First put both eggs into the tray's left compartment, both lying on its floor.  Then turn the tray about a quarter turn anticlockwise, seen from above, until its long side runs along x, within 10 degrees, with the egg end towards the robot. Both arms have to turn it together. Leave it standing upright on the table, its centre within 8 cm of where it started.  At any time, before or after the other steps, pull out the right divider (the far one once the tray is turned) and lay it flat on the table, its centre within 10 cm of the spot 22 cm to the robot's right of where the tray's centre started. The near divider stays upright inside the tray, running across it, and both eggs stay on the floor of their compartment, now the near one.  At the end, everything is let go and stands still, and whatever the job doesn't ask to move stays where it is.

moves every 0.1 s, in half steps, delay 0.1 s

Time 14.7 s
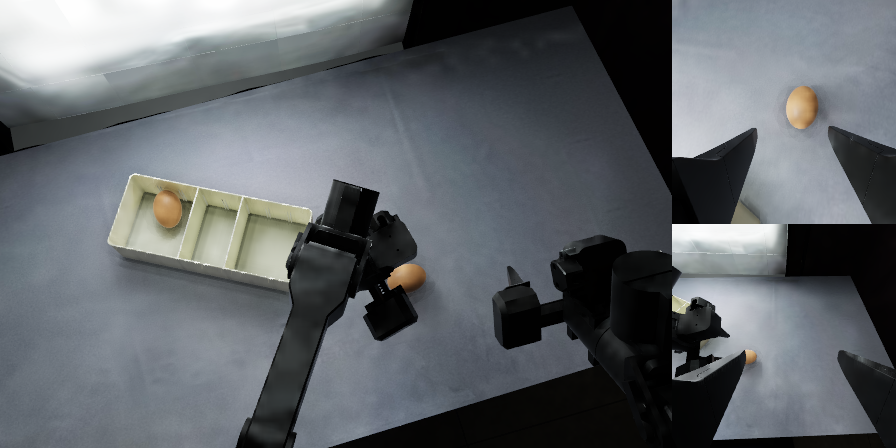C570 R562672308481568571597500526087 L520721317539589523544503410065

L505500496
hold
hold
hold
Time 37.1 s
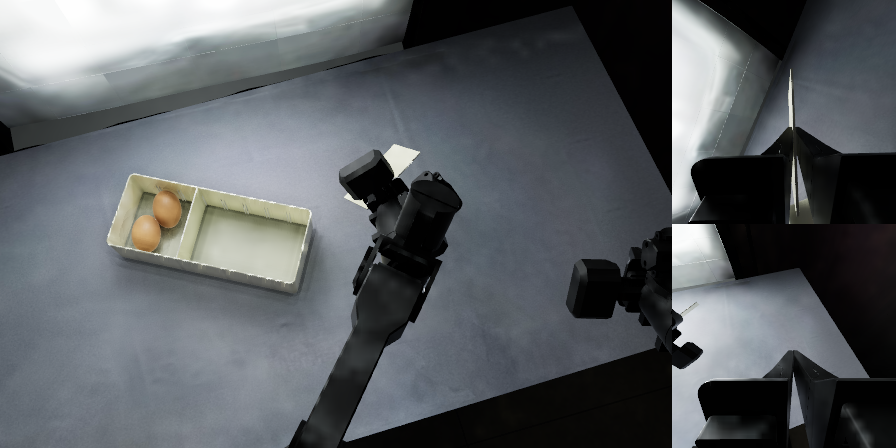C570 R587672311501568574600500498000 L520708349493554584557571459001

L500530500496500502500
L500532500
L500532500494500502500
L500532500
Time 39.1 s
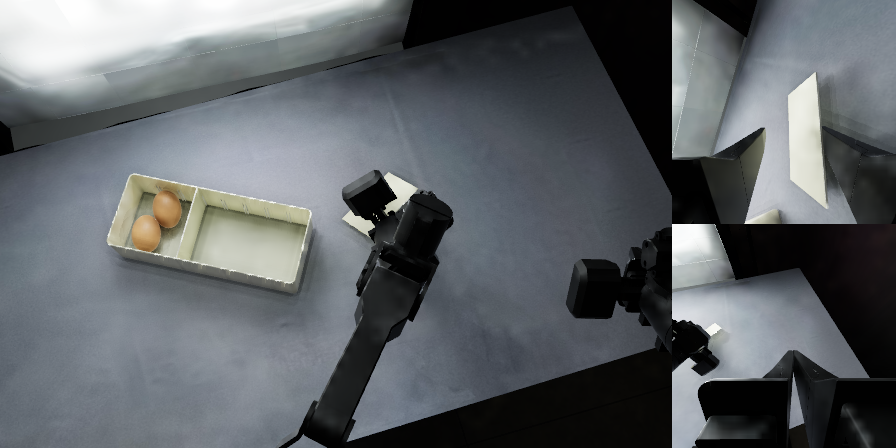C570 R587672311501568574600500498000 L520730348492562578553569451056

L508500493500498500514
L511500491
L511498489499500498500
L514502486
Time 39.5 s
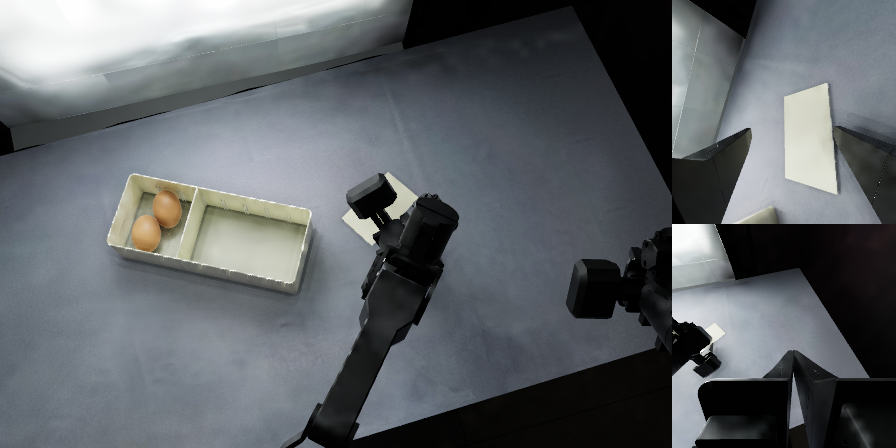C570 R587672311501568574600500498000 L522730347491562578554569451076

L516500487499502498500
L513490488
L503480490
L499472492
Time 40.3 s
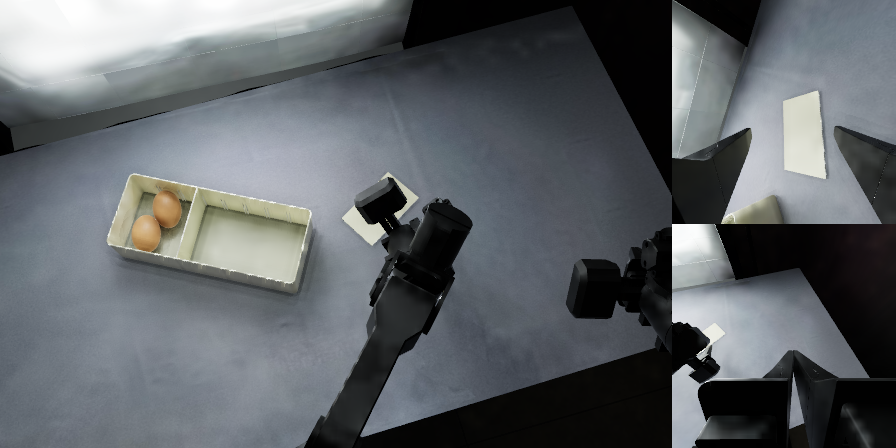C570 R587672311501568574600500498000 L525723343493563577554568450076

L501474491500502500500
L501474491
L503474492
L501476491
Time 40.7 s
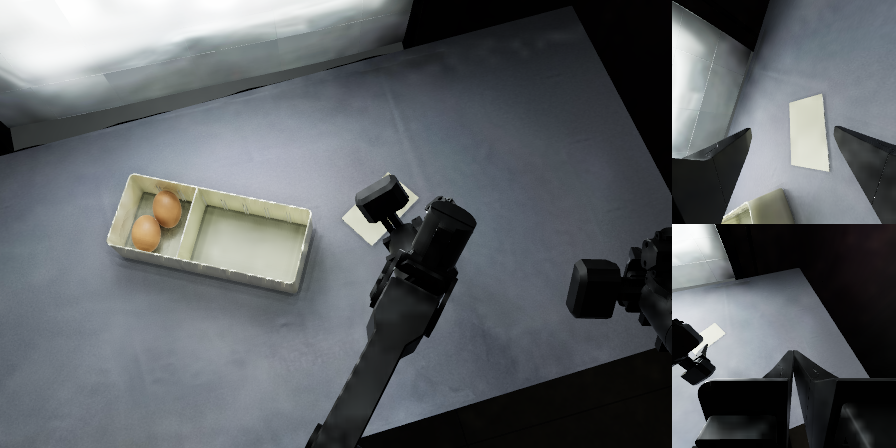C570 R587672311501568574600500498000 L525718341494563578554567450076

L501474491
L503474490
L501474493
L501474493499500498500
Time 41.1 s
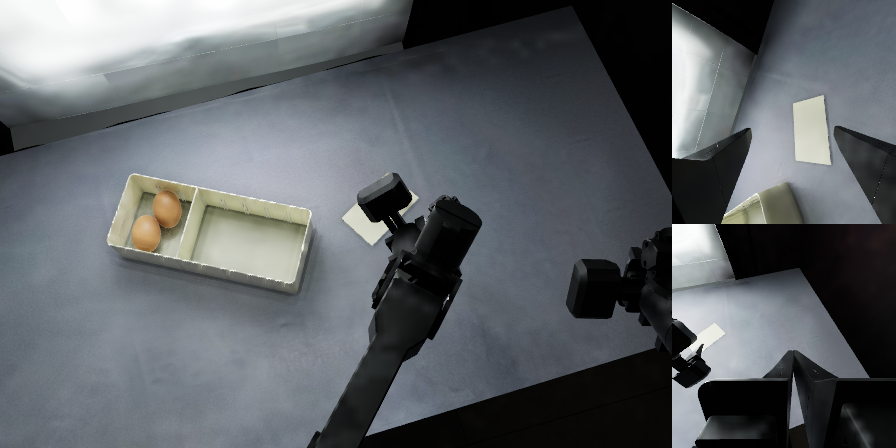C570 R587672311501568574600500498000 L526713340494563578553568449076

L501472491
L503470490
L501472493
L500484496
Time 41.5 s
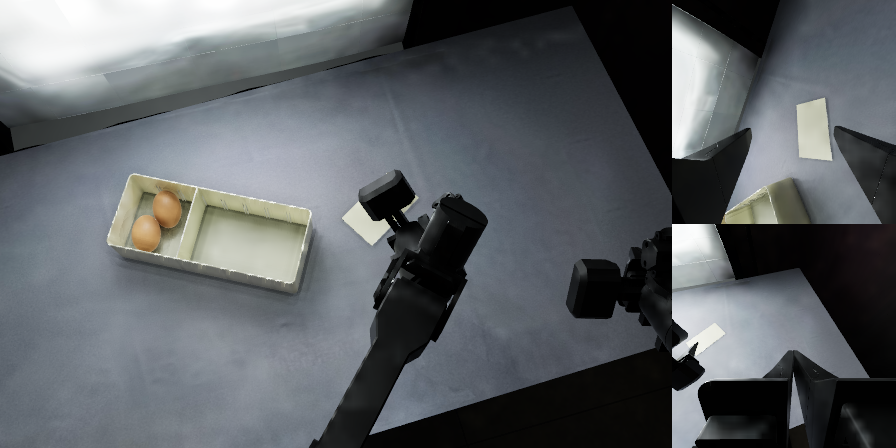C570 R587672311501568574600500498000 L526707338495563577554567449076

L499494498
hold
hold
hold
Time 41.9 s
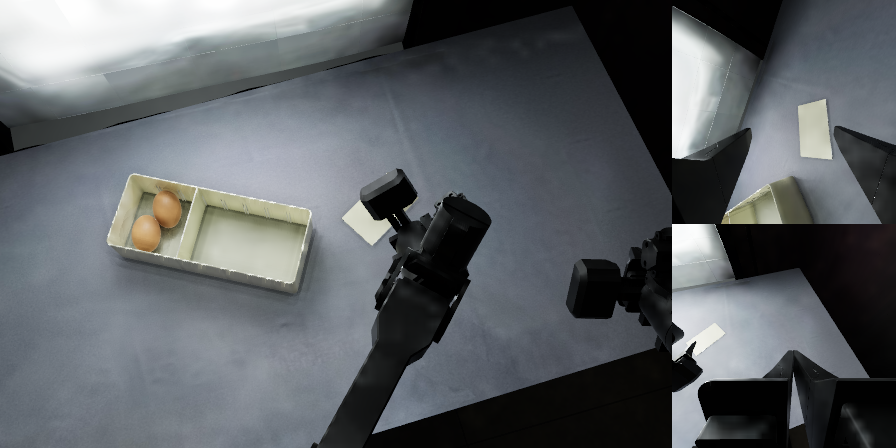C570 R587672311501568574600500498000 L526706338495563577554567449076

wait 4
L485502506499498498500
L448510521494494492500
L394522541489488483500
L341528556487482473500
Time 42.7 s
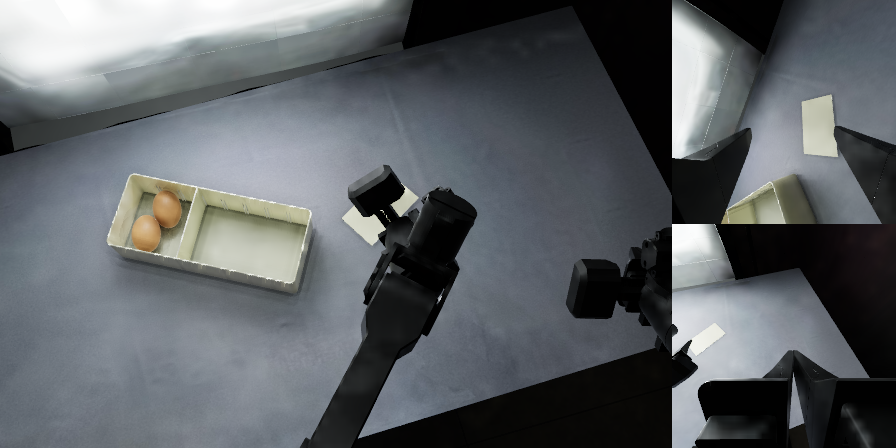C570 R587672311501568574600500498000 L520707340495565576558564449076

L304534554486478465500
L273532543488474460500
L259528523488474455500
L254526501492472454500
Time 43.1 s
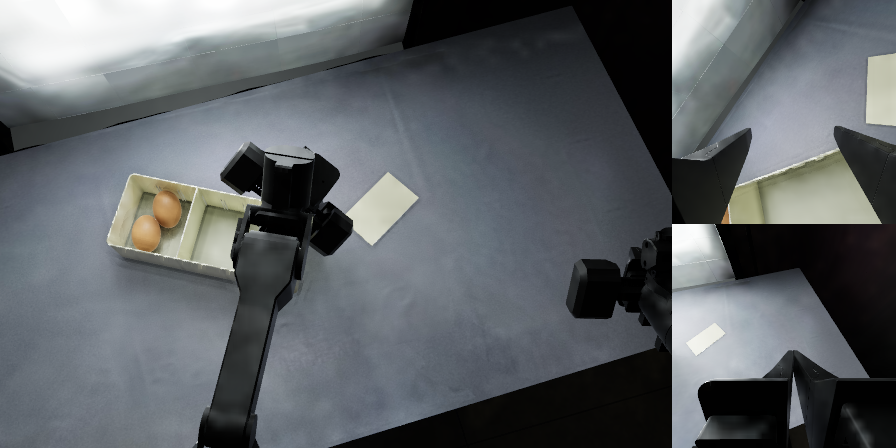C570 R587672311501568574600500498000 L479713350500573569580542456076

L264518482496472454500
L289510465500474457500
L323506458500478463500
L369502461501484471500
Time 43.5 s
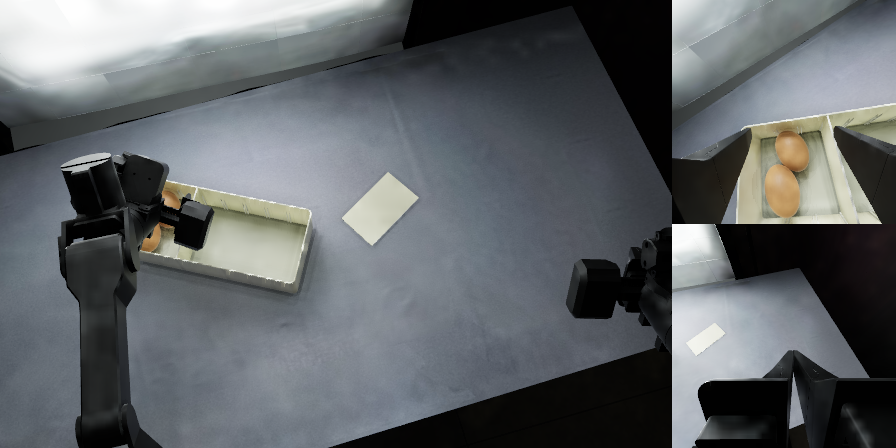C570 R587672311501568574600500498000 L438716348507574567595516472076

L422500473501490482500
L472500490501496493500
hold
L504502500
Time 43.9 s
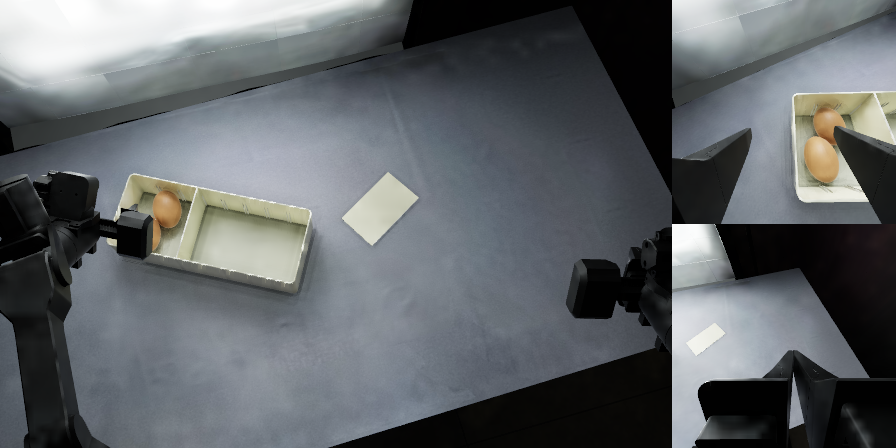C570 R587672311501568574600500498000 L419716342511572569598503481076

hold
hold
hold
hold
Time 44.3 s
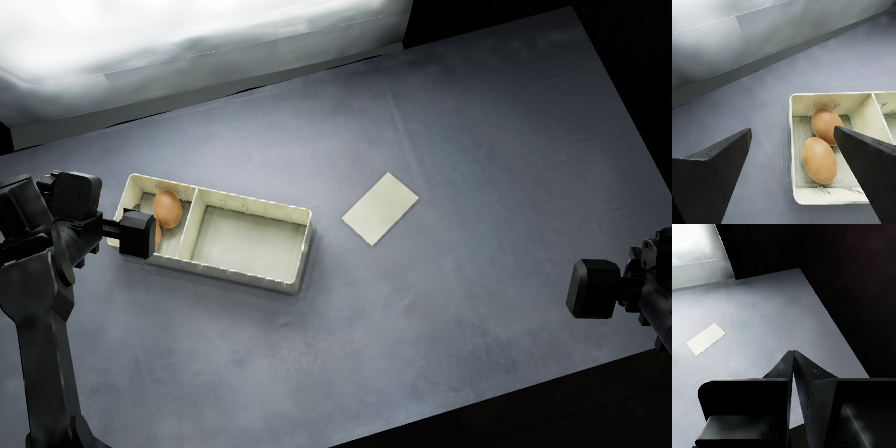C570 R587672311501568574600500498000 L420716342512572569598503480076

hold
R492500506
R468508522498492501500
R431516543498480501500
R396530558496472500500
R360542564496464500500
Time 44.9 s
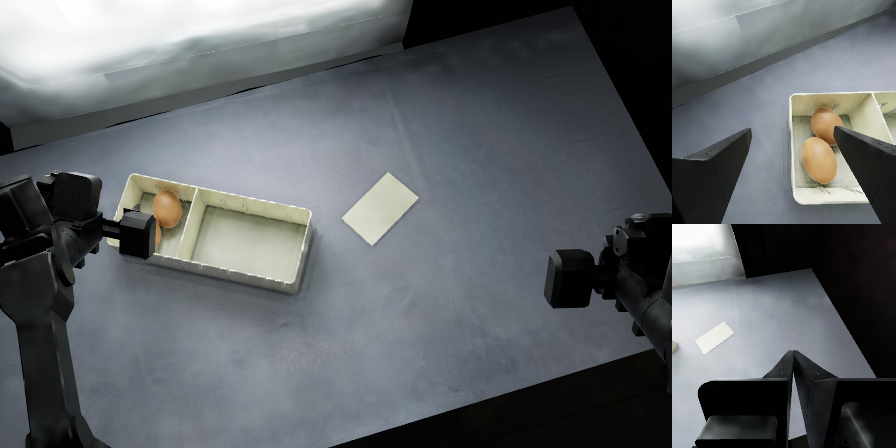C570 R578675316495569572600500507000 L420716342512572569598503480076

R328554560496460500500
R300568545494456500500
R280578523494454500500
R270586497495452498500
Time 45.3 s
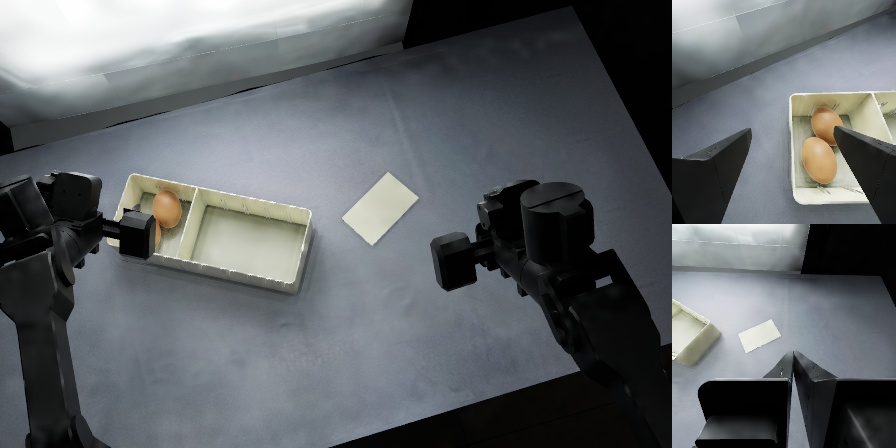C570 R542687326475572565594501535000 L420716342512572569598503480076

R272592470495454498500
R285594445495456498500
R312588430497462499500
R348578428497468499500
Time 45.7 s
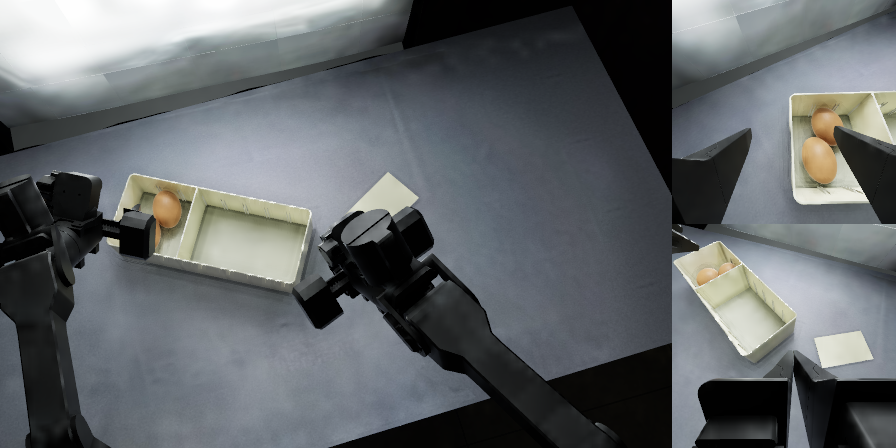C570 R498706319457574551578502563000 L420716342512572569598503480076

R388560438497476499500
R437536461497486499500
R476516484
R497504499
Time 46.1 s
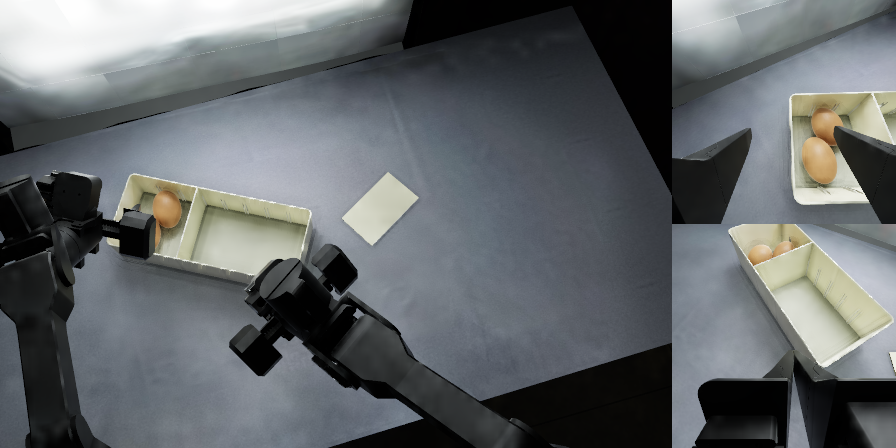C570 R479717308451576543567502574000 L420716342512572569598503480076

R501500502
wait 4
R501508502500500500506 L500510500497500499495
R500514504 L499516503497500499495
R500520504 L499524503497500499492
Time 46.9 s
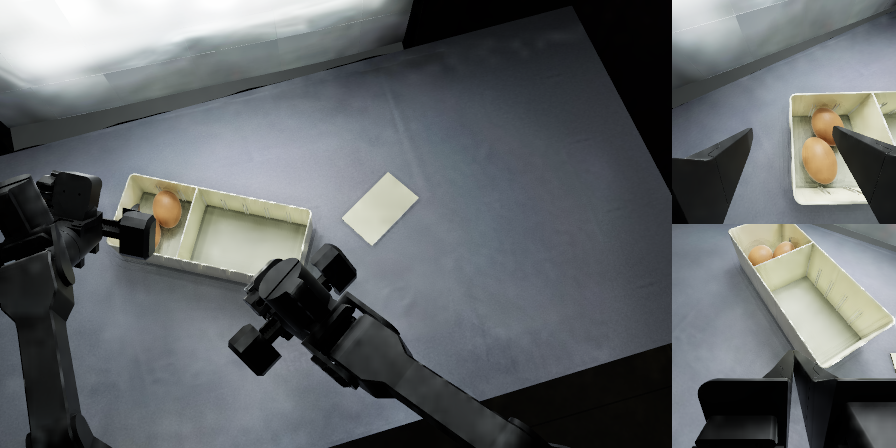C570 R479717309451575543568502574000 L420717342512572568598502480070

R502522504 L498526501497500499492
R502522504 L500524500497500499492
R502522504 L500524500495500498492
R502522506 L500526500497500499492
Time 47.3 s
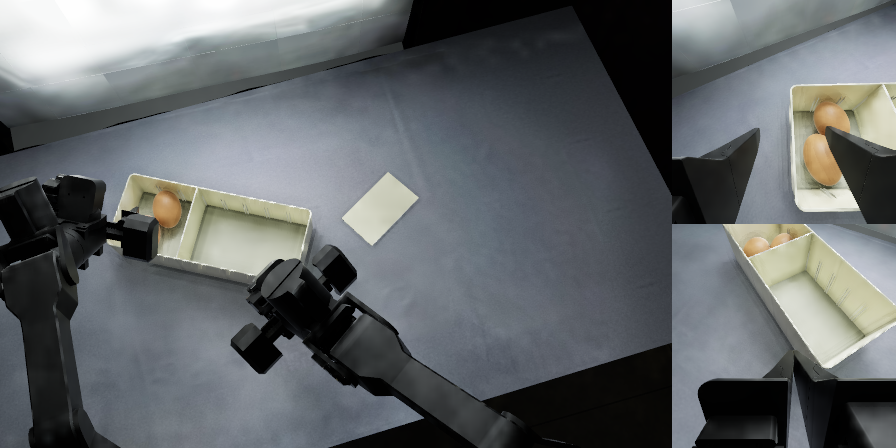C570 R479720310451575543568502573000 L420721342512573567598502480060

R502524506 L500524500500500500492
R502522504 L500516500500500500492
R502522504 L498504501500500500492
R501514508 L498500501500500500492
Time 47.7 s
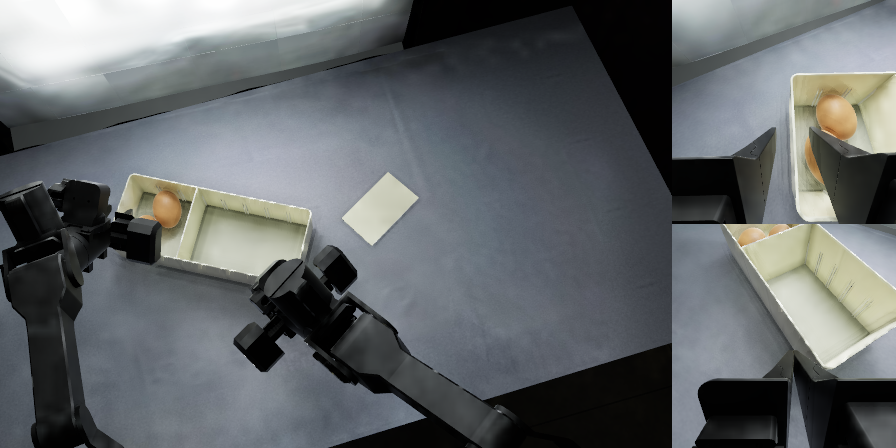C570 R479725311451575543568502573000 L420725342513574567598501480035

R503504514 L498500501500500500492
R502498510 L500500500500500500492
L500500500500500500492
L500502500500500500492
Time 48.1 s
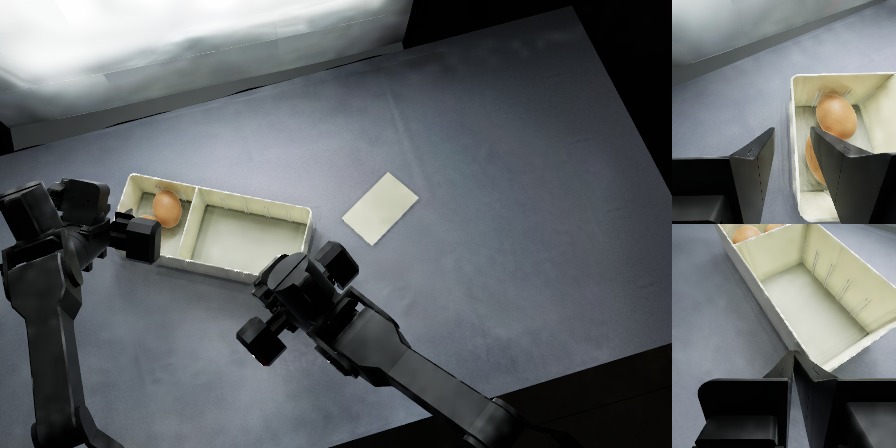C570 R480726313451575543568502573000 L420725342513574566598501480023

L498498501500500500495
L500500500500500500495
L500500500500500500493
hold
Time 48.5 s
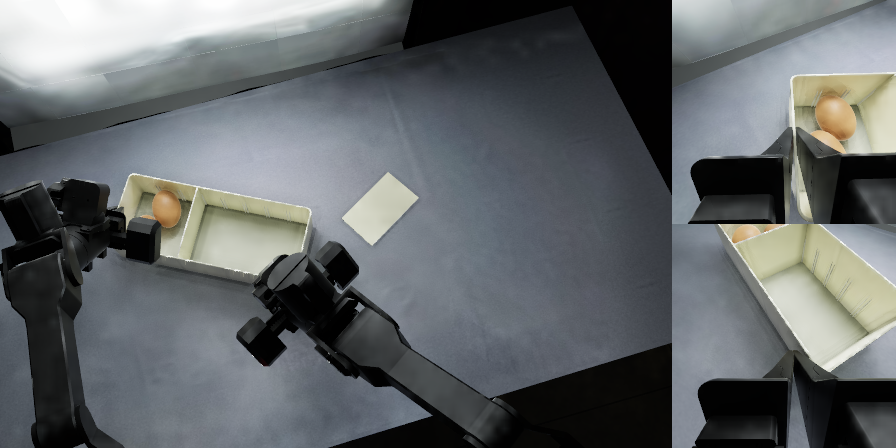C570 R480726313451576543568502573000 L420725343513574566598501480002

L500500500500500500496
L500500500500500500495
hold
hold
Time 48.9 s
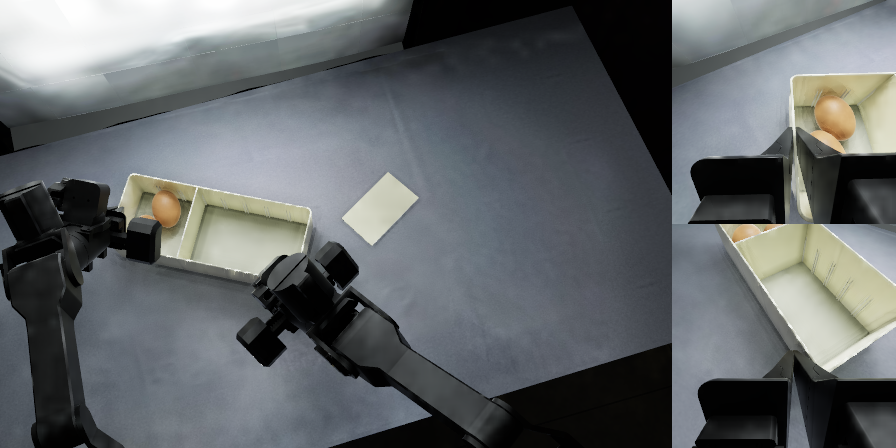C570 R480726313451576543568502573000 L420725343513574566598501480001

L500500500500500500496
hold
hold
hold
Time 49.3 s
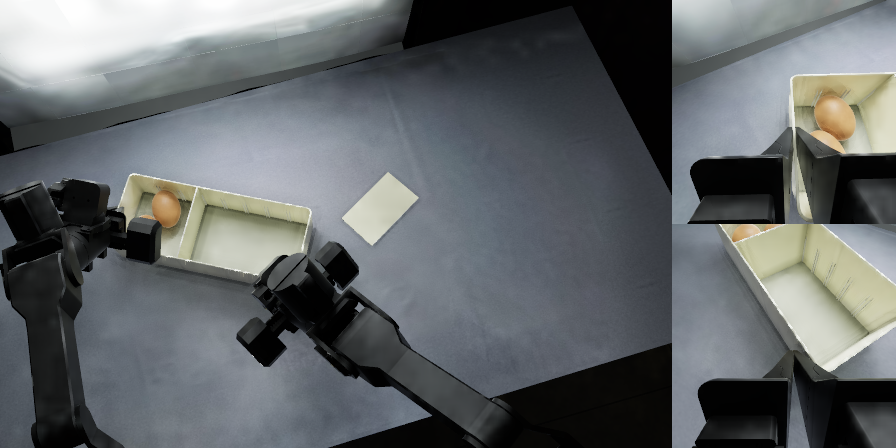C570 R480726313451576543568502573000 L420725342513574566598501480001

hold
R504502505 L500500496500498500506
R508502510501502502500 L501500491498496501500
R512500514502504504500 L500500485496492500500
R518500517500504504500 L501500482496490500500
R519498520500506506500 L504500479496488500500
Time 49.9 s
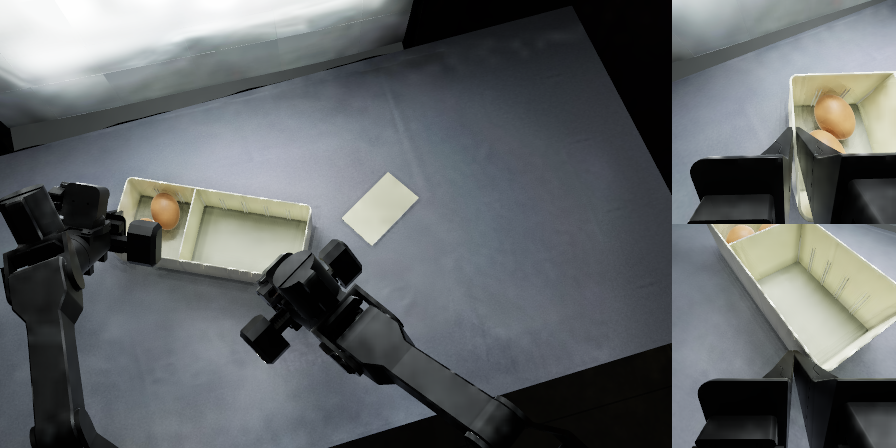C570 R481727314450575544568503573000 L420725340510575566599500484001

R522498523500506506500 L505500474496486502500
R513498516500504504500 L503502481498490501500
R513498516500504504500 L508500482497488499500
R516498519500506506500 L508500477496482500500
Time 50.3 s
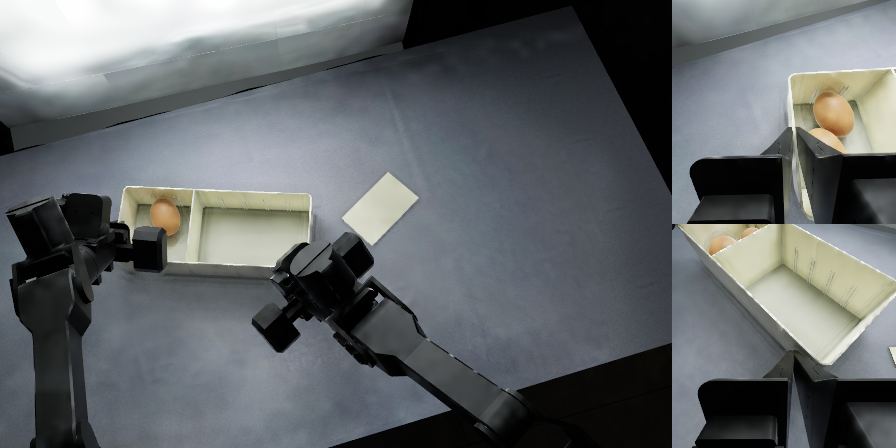C570 R485727317449573545570506571000 L420725336504576565600500493001

R515498515502504504500 L506502482496486500500
R513498516500506504500 L507500484497486499500
R513496521500506506500 L509500479497482499500
R517498525501506508500 L510502472496478500500
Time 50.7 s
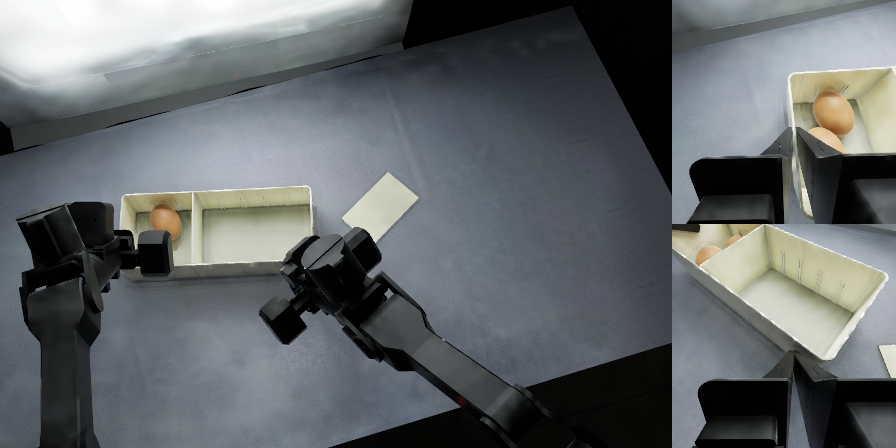C570 R487727320449572546572507569000 L421725333499578563600500501001

R517498525501506508500 L513500473495478498500
R516500524500506506500 L513500473495480498500
R515498526500506506500 L515500472495478498500
R512498525500504506500 L513500473496478500500
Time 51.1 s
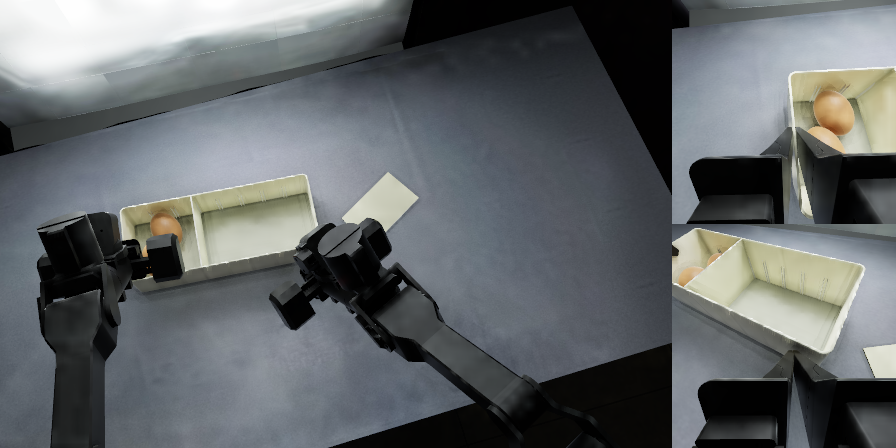C570 R491726325447569549575511565000 L424725327489580559598500519001

R511496526499504507500 L515502474497478497500
R508498525500504506500 L516500476497480497500
R508498525501504508500 L516500476497480497500
R509498527501504508500 L516500476495480498500
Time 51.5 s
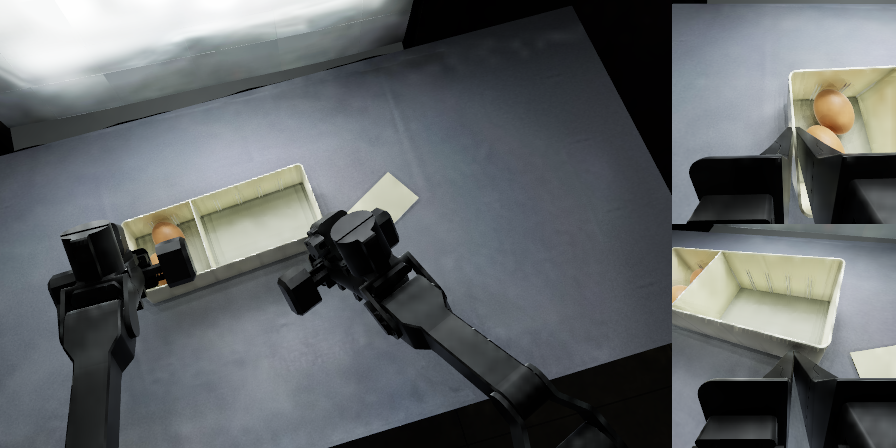C570 R493726330446567551576514563000 L427725322481582554594500534001

R506496526500504506500 L518502475495478498500
R504498526500504506500 L519500477497478497500
R504496526500504506500 L521502476497478497500
R504496524500504506500 L519500477497480497500
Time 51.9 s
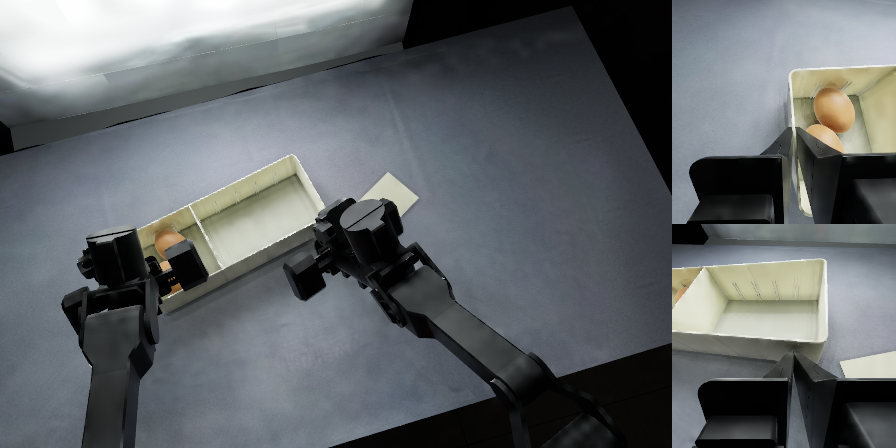C570 R494726335445565553577517561000 L430725318475584549589500546001

R502496527500504506500 L521502476497480497500
R500498526501502508500 L524502479497480497500
R499498524501502508500 L524502479496480495500
R500496522500502506500 L524500479496480495500
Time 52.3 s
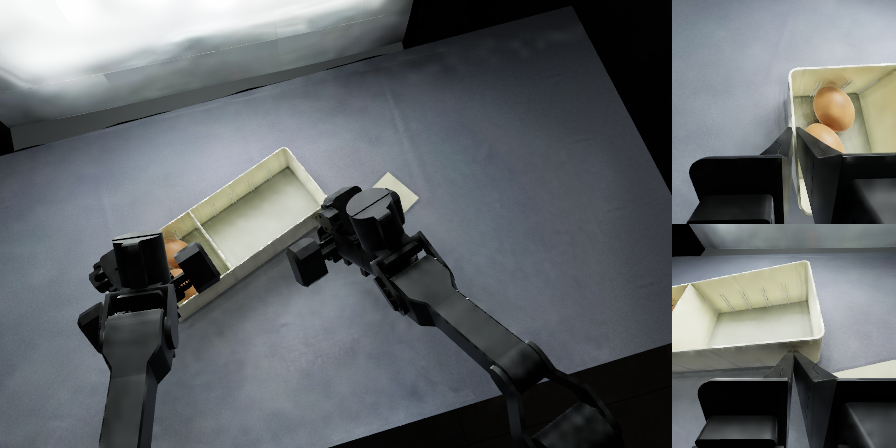C570 R495727340443562554578520559000 L434725314470585543581500558001

R499496524500502506500 L525502481496480495500
R499496524500502506500 L525500481497480497500
R496496523500502506500 L525500483498480496500
R496496523500502506500 L525500483496480495500
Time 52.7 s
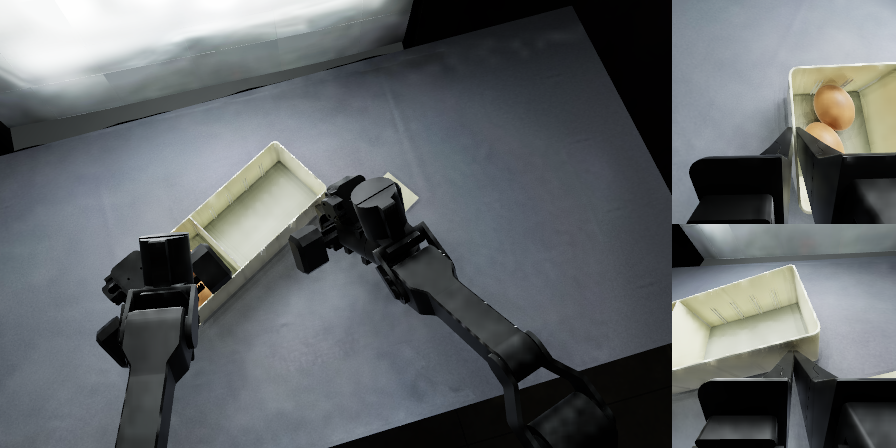C570 R495727345441559555578524558000 L439725310466587535571500571001

R496498523500500506500 L525500483496480495500
R494498522501500508500 L528500484498480494500
R495496524501500508500 L527500487498480496500
R491496521500500506500 L528500489498480496500
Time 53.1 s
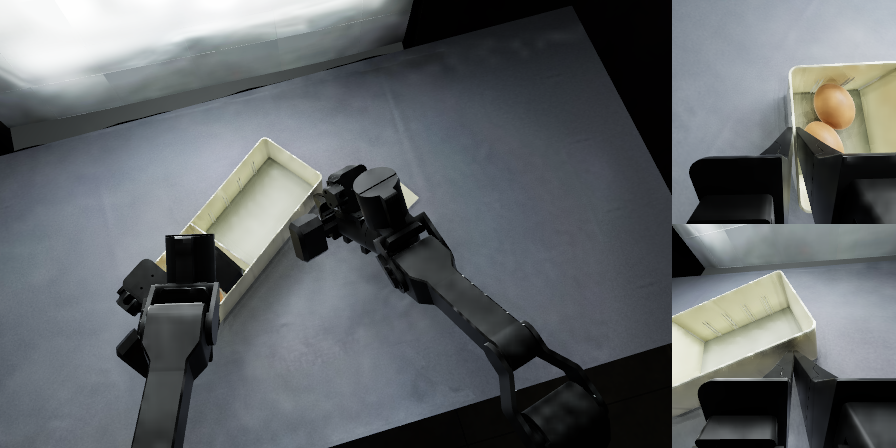C570 R494727349439556555577527557000 L444725306464589528560499580001

R491496521500500506500 L527500487498480496500
R490498519 L529502486498480494500
R489496520502500506500 L530500488498480494500
R489496520503500507500 L529500490498480494500
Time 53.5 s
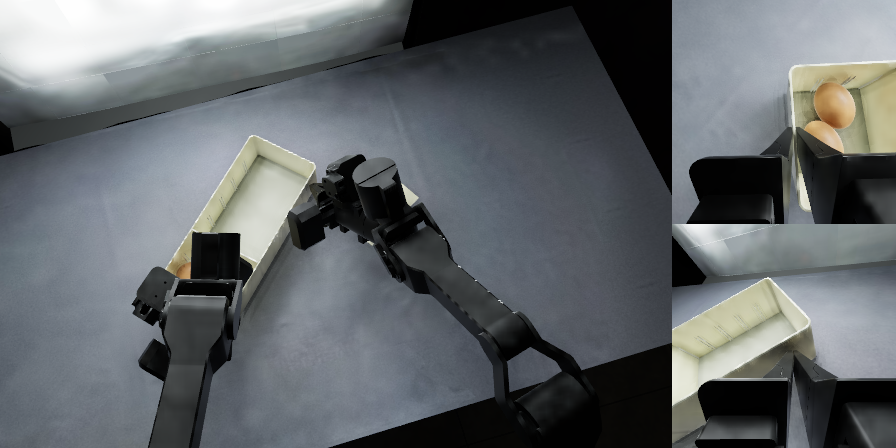C570 R492726353437554556576530557000 L448725304462590522549499587001

R488498518501498508500 L531502492498480494500
R486496519500498506500 L531500492500480494500
R486496519500498506500 L531500492500480496500
R485494517500498506500 L529500492498480496500
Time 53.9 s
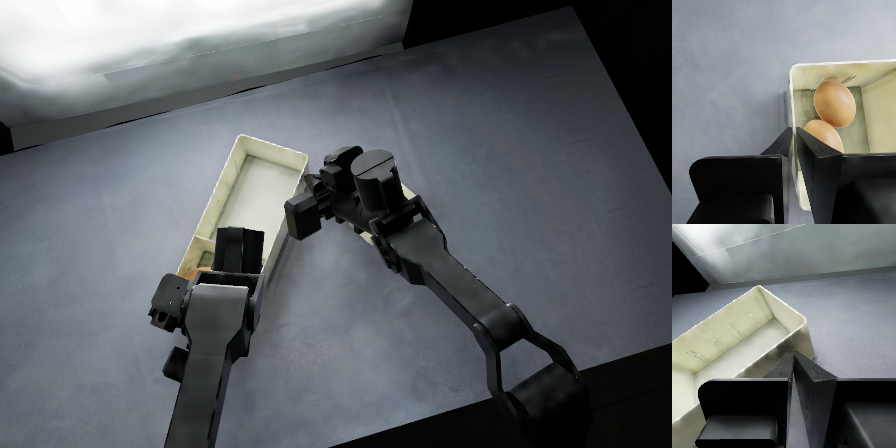C570 R490727357434551556575533558000 L455725302462591515534499594001

R485496517500498506500 L530500494500478494500
R483494516500498506500 L531500496500478494500
R482496514500498506500 L533500495500480494500
R482498514500498506500 L533500495500480494500
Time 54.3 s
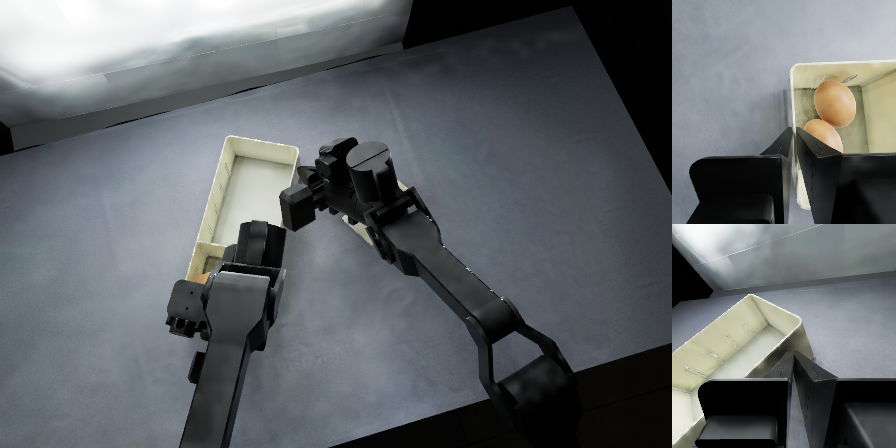C570 R487726360432548555573536559000 L460725301463593508520499598001

R481498512500498506500 L532500498500480496500
R488498507 L519500499501488497500
R487498505500498504500 L517500499501490497500
R485496506 L520500501500488496500
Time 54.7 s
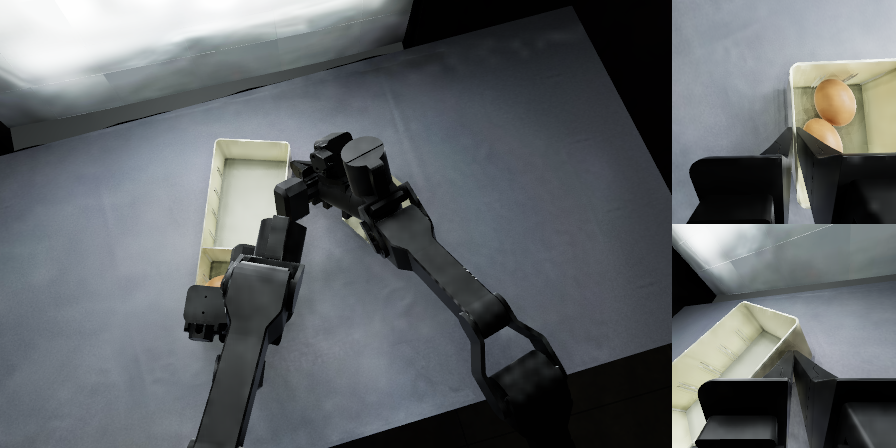C570 R484726362430546555571538559000 L465725300464593504508499600001

R486496508502498504500 L522500500500486496500
R484498504500496504500 L522500502500488496500
R487498505 L520500501500488496500
R487498505500498504500 L518500501500488496500
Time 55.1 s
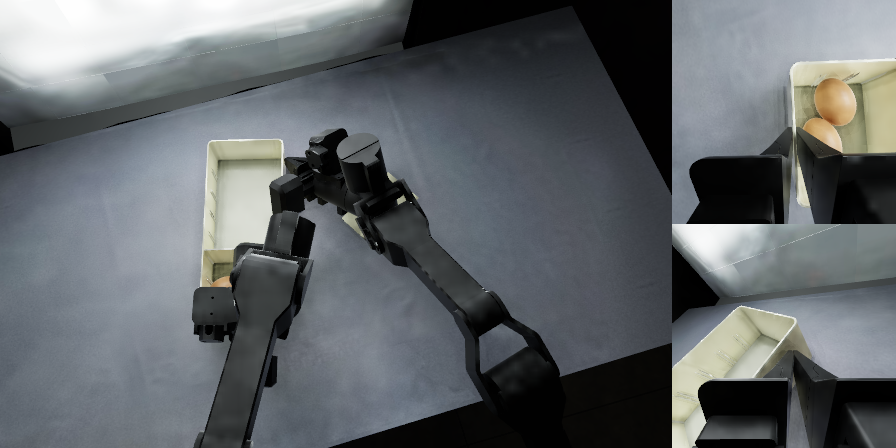C570 R482726364428544554569540560000 L468725300466594501499498600001

R489498505 L516500502501490497500
R488498503502498504500 L516500502501492497500
R490498502 L513500501499492498500
R491496504 L513500501501494497500
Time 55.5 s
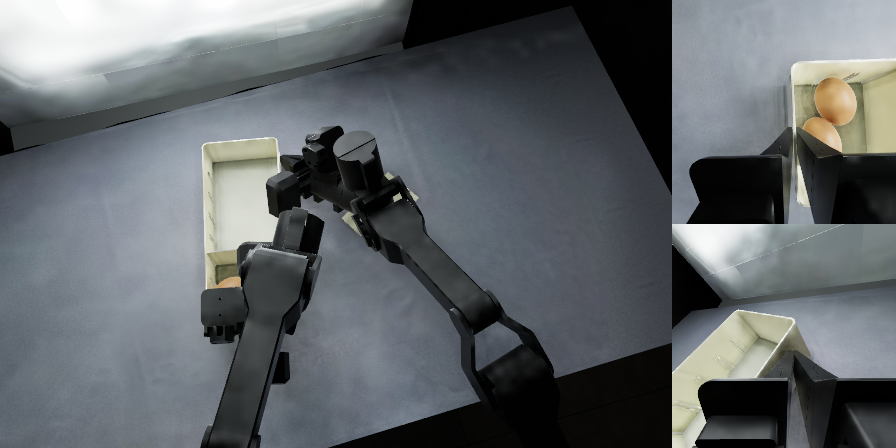C570 R480727365427543553568541561000 L471725300467594499492498600001

R490496502499498503500 L512498502501494497500
R490496502 L512500502502494499500
R489500500500498504500 L514500503501494497500
R492496501 L512500502501494497500
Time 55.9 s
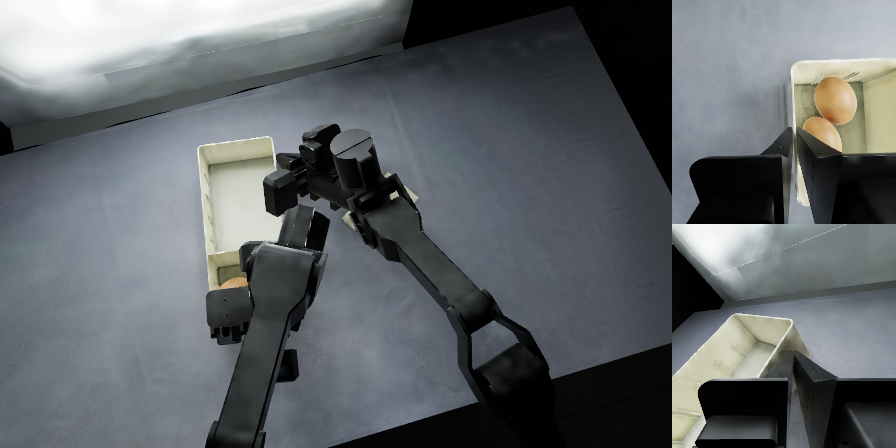C570 R479726365426542553567542561000 L473725301468595498487498599001

R492496501 L510500503501494497500
R489496500501498502500 L510500503502492499500
R489498500 L512500504501492497500
R490498502501498502500 L512500502501494497500
